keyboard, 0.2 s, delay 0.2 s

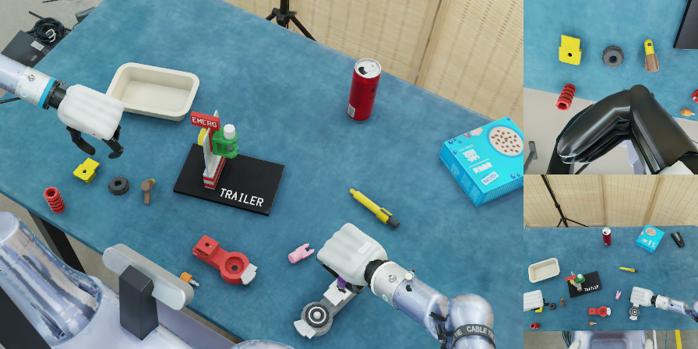R 142 1051 473, -17 97 -18, -69 1 72, 17, tips -21 96 109, -42 109 136, -31 76 72, -48 78 65, -63 79 55. L -303 1005 711, -7 95 -32, 96 -2 -26, 29, tips 9 94 115, 31 117 139, 28 79 84, 44 75 72, 59 76 62. Camera 1135, 0 83 55, 100 0 0

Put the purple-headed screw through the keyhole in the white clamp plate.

R> f3 x17 L> z6
